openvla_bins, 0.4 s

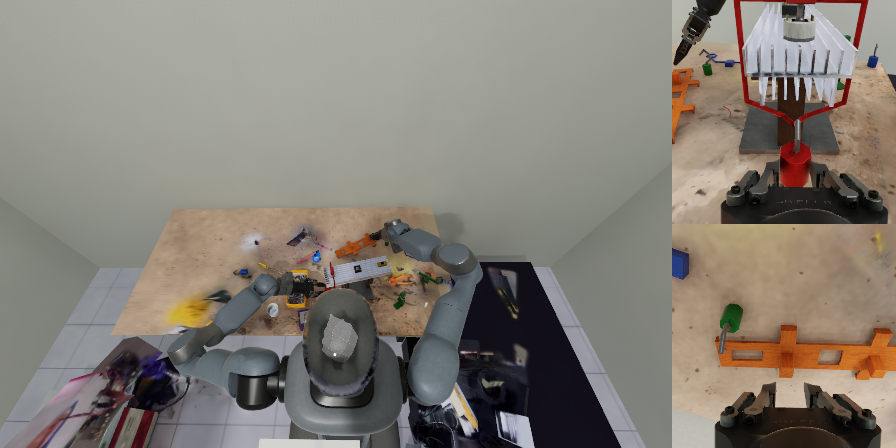R 194 59 1457, -26 7 96, -89 37 -26, 30. L -38 306 1288, 86 17 48, 19 77 -62, 32. Camera 1254, -3 -62 -78

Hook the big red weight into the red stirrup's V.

128 128 128 128 128 128 77 129 128 128 128 128 128 0
